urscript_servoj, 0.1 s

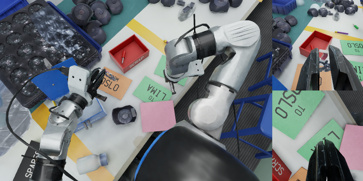R joints -95 -101 90 -42 -75 -83 9, 126 -251 103, -5 -15 -99, -72 69 -7, 0. L joints -89 46 -71 -2 -86 20 -17, 310 -102 221, 17 -94 -30, -98 -20 6, 11. Camera 102 10 690, 18 -25 -95, -82 -57 0
servoj([-1.6610, -1.7639, 1.5684, -0.7288, -1.3064, -1.4518, 0.1599]) # right
rq_move(255) # right
servoj([-1.5461, 0.8113, -1.2421, -0.0271, -1.5055, 0.3488, -0.3016]) # left
rq_move(222) # left

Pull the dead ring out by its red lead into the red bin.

servoj([-1.5761, 0.6074, -1.2419, 0.1300, -1.5101, 0.3721, -0.1256]) # left
rq_move(255) # left
